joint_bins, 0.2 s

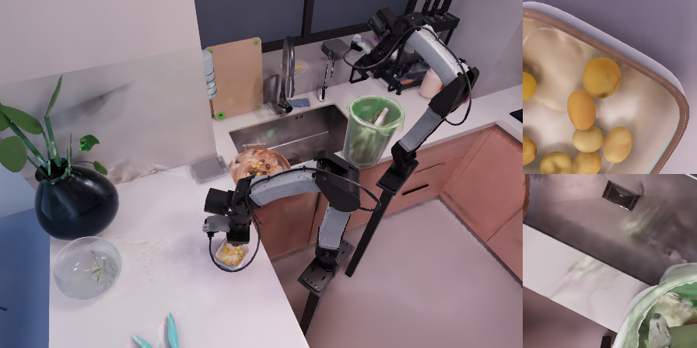R joints -12 77 99 -84 -6 -11, 275 -290 317, 47 0 -88, 0 -100 0, 98. L joints 30 89 56 -48 -3 -12, 249 406 69, 11 12 -99, 68 -73 -1, 18. Camera -139 727 969, 43 -49 -76, -75 -66 0

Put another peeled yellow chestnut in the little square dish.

128 128 128 128 128 128 255 135 129 128 129 129 135 34
